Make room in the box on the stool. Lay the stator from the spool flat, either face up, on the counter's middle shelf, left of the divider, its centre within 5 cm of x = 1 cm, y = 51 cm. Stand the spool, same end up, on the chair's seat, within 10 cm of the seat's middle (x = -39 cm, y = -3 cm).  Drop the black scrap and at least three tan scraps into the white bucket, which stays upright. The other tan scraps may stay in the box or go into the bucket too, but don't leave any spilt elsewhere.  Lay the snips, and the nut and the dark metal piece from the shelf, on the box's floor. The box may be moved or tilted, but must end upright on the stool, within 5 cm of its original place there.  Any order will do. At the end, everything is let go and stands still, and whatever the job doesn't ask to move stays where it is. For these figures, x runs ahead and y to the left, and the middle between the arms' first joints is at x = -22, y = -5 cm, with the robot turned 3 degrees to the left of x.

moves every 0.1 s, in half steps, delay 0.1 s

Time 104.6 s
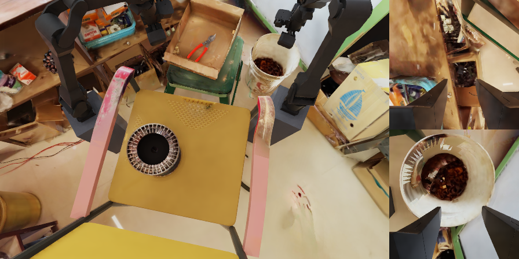C575 R604722415501599513543488589045 L457695407492596527545528415031

L451528508500430484500
L451530508500428484500
L451530508500428484500
L450530505503428483500
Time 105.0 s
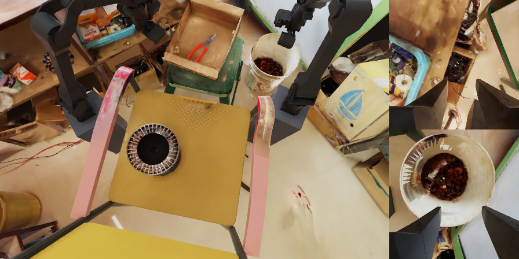C575 R604722415501599513543488589045 L448700408490597524579522443031

L450532505503428483500
L453532505503430483500
L453532505502428485500
L454532503502428485500
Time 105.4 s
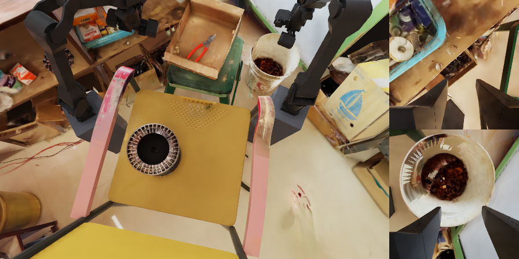C575 R604722415501599513543488589045 L437707409489597520599512494031

L454530503505428484500
L456532504505432484500
L460530504505434484500
L471540506502456489500
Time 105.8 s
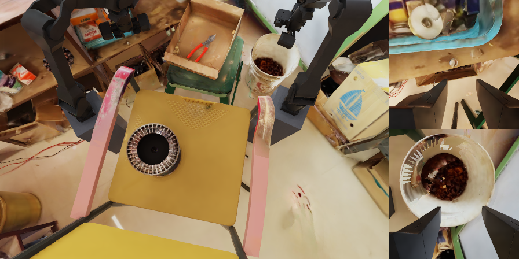C575 R604722415501599513543488589045 L429712409489598519593503537031

L479552508500478496500
L491534507500494500500
L497510501
hold
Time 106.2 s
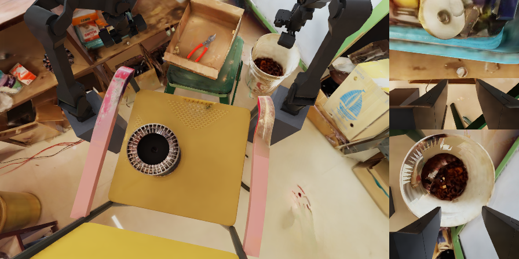C575 R604722415501599513543488589045 L425720410489598517586500551031

hold
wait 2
L500520504
L498540511
L498540508
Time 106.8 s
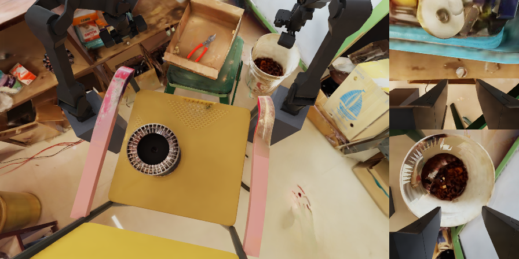C575 R604722415501599513543488589045 L426723411490598518586500551031

L497528505
L497524505
L497524505
L498518503
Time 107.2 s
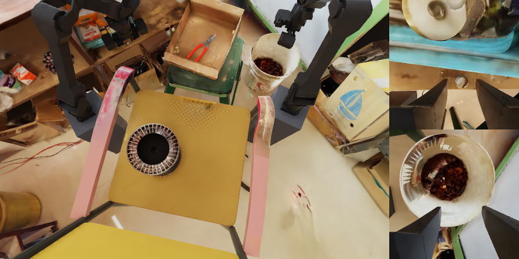C575 R604722415501599513543488589045 L425728412489598518586500551031

L497512501
L498506499
L499506497
L498506499
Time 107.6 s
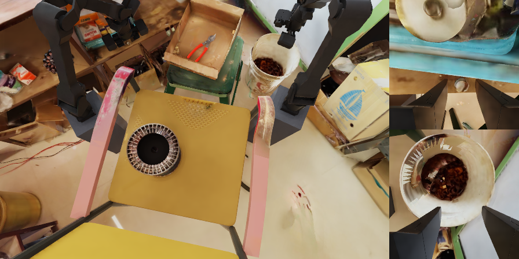C575 R604722415501599513543488589045 L425729412490598518586500551030

L498504499
L499504497
L498504499
L499506497
L499506497
L498506499
L498506499
L498504499
L498506499
L498506499
L498506499
L497506498
L498504499
L499506497
L499506497
L497506498
L498502496
L499496497
L498498499500500500495
L500500500500500500495
L500502500500500500492
L500500500500500500492
L500500500500500500492
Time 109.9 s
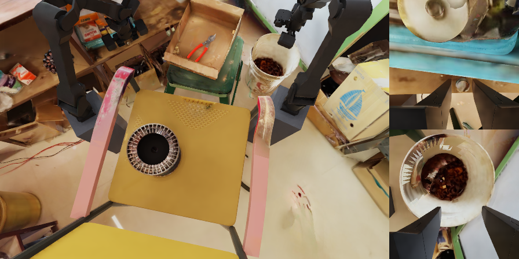C575 R604722415501599513543488589045 L425729412490598518586500551015

L500500500500500500493
L501502498500500500495
L500500500500500500494
L500482500500500500495
